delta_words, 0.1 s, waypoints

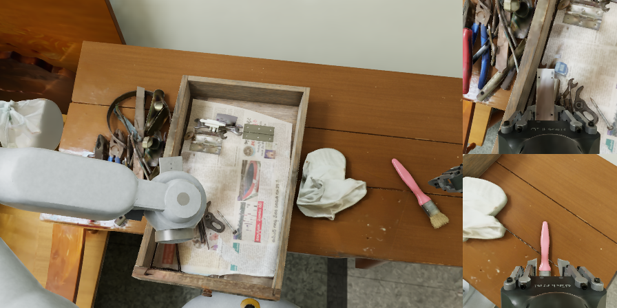R 439 840 273, -13 97 22, 88 1 48, 36. L -118 904 204, -10 98 16, 99 8 11, 32. Camera 951, 0 93 36, 100 0 0

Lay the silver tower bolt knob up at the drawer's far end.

R right 0 tipaway 0 open 1 L right 6 up 23 away 1 cw 1 close 32
